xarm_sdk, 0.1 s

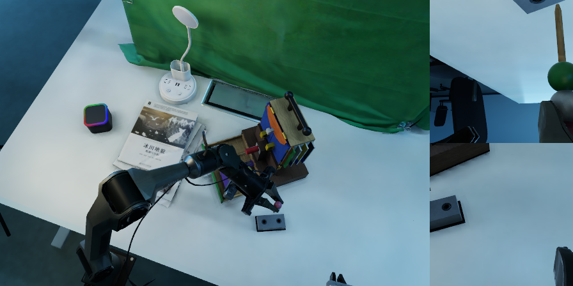R 165 -280 162, 80 8 -60, 10 -100 0, 11. L 298 -94 136, -14 -80 -59, 98 -19 3, 20. Camera 31 -19 1020, 39 15 -91, 35 -94 0
right.set_servo_cartesian([165.3, -280.4, 162.3, 179.8, -53.1, 5.7])
right.set_gripper_position(98)
left.set_servo_cartesian([298.4, -94.0, 136.0, 177.2, 53.8, 76.8])
left.set_gripper_position(172)

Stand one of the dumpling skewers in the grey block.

right.set_servo_cartesian([165.3, -280.3, 162.2, 179.7, -53.1, 5.8])
right.set_gripper_position(97)
left.set_servo_cartesian([292.7, -107.3, 128.9, 179.7, 54.2, 78.8])
left.set_gripper_position(110)
